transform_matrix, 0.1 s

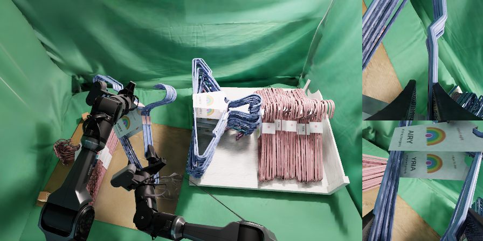R 316 198 216, 95 25 -19, 32 -81 49, 78. L 485 252 294, 71 13 -70, 64 -52 56, 14. Camera 2 3 910, 54 8 -84, 3 -100 -8
right matrix: 0.034 0.317 0.948 0.316 0.525 -0.813 0.253 0.198 0.850 0.489 -0.194 0.216; gripper: 0.078
left matrix: 0.291 0.644 0.708 0.485 0.845 -0.519 0.126 0.252 0.448 0.562 -0.695 0.294; gripper: 0.014

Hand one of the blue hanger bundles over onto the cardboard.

right matrix: 0.028 0.317 0.948 0.316 0.524 -0.812 0.256 0.198 0.851 0.490 -0.189 0.219; gripper: 0.037
left matrix: 0.297 0.641 0.708 0.487 0.843 -0.524 0.121 0.252 0.449 0.561 -0.696 0.293; gripper: 0.000
